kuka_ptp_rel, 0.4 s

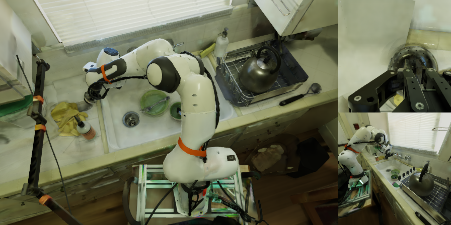R joints 6 50 41 -105 1 153 -79, 446 538 35, -19 49 -85, -93 -37 -1, 14. Camera -174 107 1075, 45 0 -89, 0 -100 0

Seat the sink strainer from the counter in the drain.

PTP_REL {A1 -0.17, A2 0.16, A3 0.21, A4 0.01, A5 -0.43, A6 0.04, A7 0.31}
GRIP(0.0)
